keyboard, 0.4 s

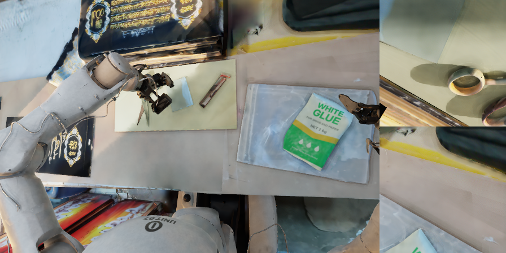R 248 581 148, -35 27 90, 93 -2 36, 120. L -352 746 216, 19 98 1, -80 16 -58, 101. Camera 818, -30 95 9, 95 30 0

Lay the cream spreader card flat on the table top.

L> d28 f17 w5 e10 j5 x1
